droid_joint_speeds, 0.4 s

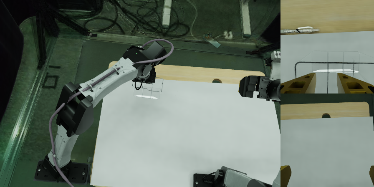R joints -13 76 98 -83 -5 -10, 275 -358 323, 50 -2 -87, -2 -100 1, 94. L joints -40 125 113 -62 -11 -36, 396 17 123, 34 -2 -94, -4 -100 1, 24. Camera -50 4 923, 42 2 -91, 8 -100 1

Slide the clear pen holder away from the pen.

[0.00, 0.00, 0.00, 0.00, 0.00, 0.00, 0.00, 0.00, 0.02, -0.05, 0.05, 0.00, 0.00, 0.74]
